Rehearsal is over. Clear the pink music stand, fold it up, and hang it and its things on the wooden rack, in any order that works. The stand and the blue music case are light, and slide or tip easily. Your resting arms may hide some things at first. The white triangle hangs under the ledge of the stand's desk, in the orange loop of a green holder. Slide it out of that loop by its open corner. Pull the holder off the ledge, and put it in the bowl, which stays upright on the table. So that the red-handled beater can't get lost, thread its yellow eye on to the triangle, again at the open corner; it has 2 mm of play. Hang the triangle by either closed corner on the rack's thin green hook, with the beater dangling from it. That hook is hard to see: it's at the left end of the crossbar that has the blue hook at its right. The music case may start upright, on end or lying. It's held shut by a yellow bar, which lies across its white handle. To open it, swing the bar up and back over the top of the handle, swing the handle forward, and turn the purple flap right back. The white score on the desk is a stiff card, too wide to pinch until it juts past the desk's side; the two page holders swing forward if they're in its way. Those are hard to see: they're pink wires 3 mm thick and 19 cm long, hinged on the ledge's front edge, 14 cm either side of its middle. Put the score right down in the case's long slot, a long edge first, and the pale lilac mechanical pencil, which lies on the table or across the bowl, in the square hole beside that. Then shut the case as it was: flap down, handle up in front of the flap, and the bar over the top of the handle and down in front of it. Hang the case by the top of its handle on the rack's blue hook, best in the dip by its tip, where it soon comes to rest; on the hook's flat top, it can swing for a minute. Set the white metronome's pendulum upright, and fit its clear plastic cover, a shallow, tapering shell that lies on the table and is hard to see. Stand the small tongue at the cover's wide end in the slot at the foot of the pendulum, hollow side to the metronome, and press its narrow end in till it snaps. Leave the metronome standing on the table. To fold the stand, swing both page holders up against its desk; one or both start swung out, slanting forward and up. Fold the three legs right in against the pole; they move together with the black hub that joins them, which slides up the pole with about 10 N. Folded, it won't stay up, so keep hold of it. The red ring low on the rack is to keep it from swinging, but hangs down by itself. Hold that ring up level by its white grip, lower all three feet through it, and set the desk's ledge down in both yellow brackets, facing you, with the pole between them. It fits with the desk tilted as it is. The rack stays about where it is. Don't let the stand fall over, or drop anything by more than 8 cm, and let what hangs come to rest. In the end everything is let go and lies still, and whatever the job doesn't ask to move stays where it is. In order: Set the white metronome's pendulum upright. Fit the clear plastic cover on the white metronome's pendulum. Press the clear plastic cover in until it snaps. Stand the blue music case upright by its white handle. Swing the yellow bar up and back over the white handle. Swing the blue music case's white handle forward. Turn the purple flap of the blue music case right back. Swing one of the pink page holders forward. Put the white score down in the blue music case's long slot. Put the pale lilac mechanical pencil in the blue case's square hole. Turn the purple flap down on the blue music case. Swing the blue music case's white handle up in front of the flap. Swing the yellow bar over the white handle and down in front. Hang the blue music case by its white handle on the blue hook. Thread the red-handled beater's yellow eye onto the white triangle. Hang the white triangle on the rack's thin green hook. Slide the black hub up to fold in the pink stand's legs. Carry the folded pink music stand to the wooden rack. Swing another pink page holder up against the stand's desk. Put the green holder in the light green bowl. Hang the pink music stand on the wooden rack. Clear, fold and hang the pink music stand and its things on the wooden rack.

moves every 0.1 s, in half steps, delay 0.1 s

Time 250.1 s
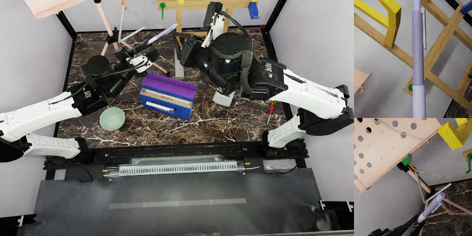C567 R499593350443511581566565538026 L477613363554493584558575469009

R520464494501502513500 L493432486511502479492
R518472495501500510500 L491438487510502480492
R510486499 L492456490507502485492
L493476496504500491492
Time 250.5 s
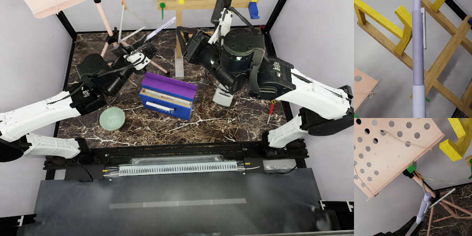C567 R502588349443507582562569538026 L477607362554487583562572471009

R493508500 L495490497
R490510501 L495494497
R490510501 L497498498
R492510502
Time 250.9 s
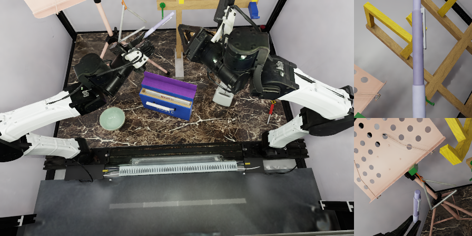C567 R503587349443506582561570538026 L477604362553484583565571472009

R492510502
R492510502 L500504500
R490510501 L502506501
R493510500 L502506501
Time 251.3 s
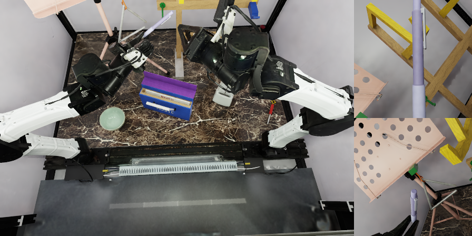C567 R502587349443506582561569538026 L476604362553483583565571473009

R494506501 L502506501
L502506501
L502506501
L502506501
L502506501
L502504501
L502504501
L502504501
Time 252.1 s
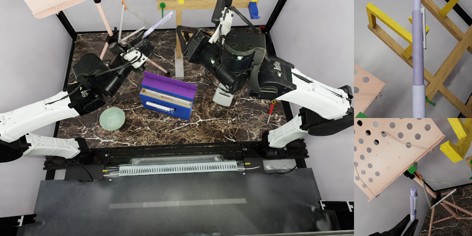C567 R502588349443507582562569538026 L476604362553484583565571472009

hold
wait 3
R493500515
R486500529
R478500541502498501500
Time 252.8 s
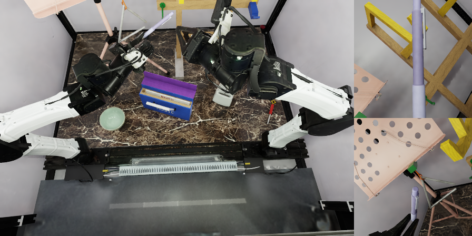C567 R501589349442507581562569538026 L476604362553484583565571472009

R479498548
R484494532
R482486524504494505500
R484484518503494507500
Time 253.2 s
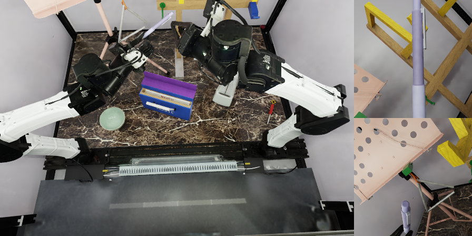C567 R498591356443509581563568537026 L476604362553484583565571472009

R486482522503496507500
R488482518504500505500
R490484515504500505500
R491486513504500505500
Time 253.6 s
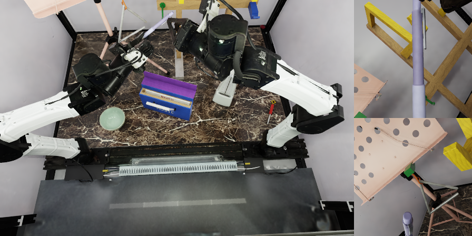C567 R495591358441509580562568538026 L476604362553484583565571472009

R494486517504500505500
R493484519504500505500
R493482519504500505500
R494482513504500505500
